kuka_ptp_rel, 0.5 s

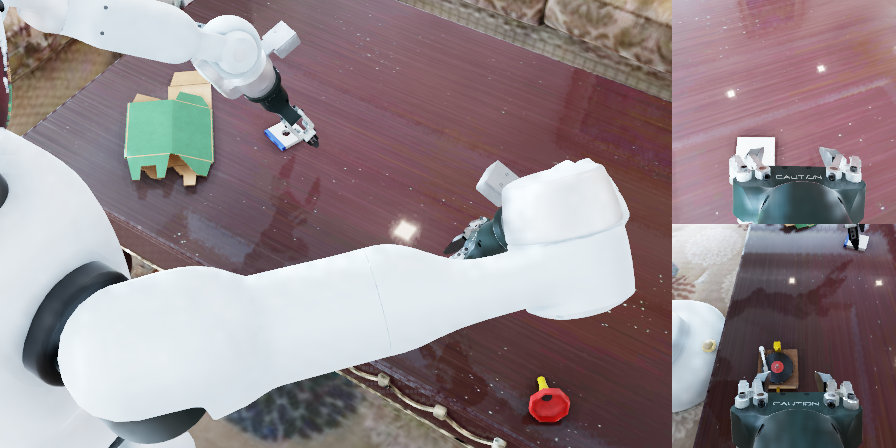R joints 40 47 -113 68 60 16 -53, 514 -240 85, -2 53 -84, 100 4 0, 62. L joints -25 -62 85 -68 -118 32 -24, 669 122 47, 42 -14 -90, -33 -94 0, 77. Camera -165 -493 1064, 52 34 -78, 54 -84 0

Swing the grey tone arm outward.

R: GRIP(62.3)
L: PTP_REL {A1 -3.15, A2 2.88, A3 5.86, A4 -0.40, A5 0.40, A6 -1.61, A7 5.77}
L: GRIP(76.4)
